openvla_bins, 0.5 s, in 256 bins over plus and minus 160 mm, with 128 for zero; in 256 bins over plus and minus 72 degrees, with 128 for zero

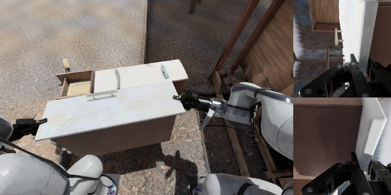R 149 7 696, -95 -20 26, -8 -61 -79, 16. L -487 118 644, 91 -33 26, -1 62 79, 17. Camera 1111, -4 -57 -82

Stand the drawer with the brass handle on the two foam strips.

127 113 105 128 128 128 0 126 111 104 128 128 128 0
